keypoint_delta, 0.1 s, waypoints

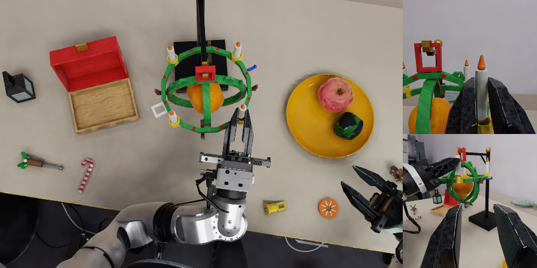R 245 617 76, -76 -26 60, 62 1 79, 30. L 62 570 169, 12 -35 93, 99 -2 -13, 10. Camera 828, 0 97 24, 100 0 0

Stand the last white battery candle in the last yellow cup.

R500500500500500500500500500 L497502500493502502514502500
